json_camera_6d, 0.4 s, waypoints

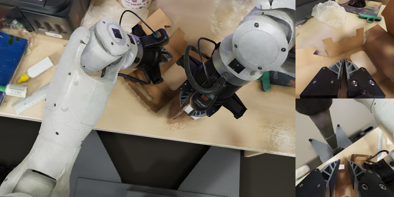R 84 14 664, -35 45 82, -73 -68 6, 19. L 49 -106 847, 59 -2 81, 35 91 -23, 0. Camera 811, 0 -24 -97
{"right": {"position": [0.084, 0.014, 0.664], "rotation": [-0.587, 0.578, -0.567, -0.731, -0.680, 0.064], "gripper": 0.019}, "left": {"position": [0.049, -0.106, 0.847], "rotation": [0.730, -0.413, -0.544, 0.347, 0.910, -0.225], "gripper": 0.000}}

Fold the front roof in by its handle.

{"right": {"position": [0.159, -0.014, 0.653], "rotation": [-0.717, 0.670, -0.194, -0.692, -0.718, 0.079], "gripper": 0.020}, "left": {"position": [0.047, -0.103, 0.851], "rotation": [0.735, -0.418, -0.533, 0.349, 0.908, -0.231], "gripper": 0.000}}
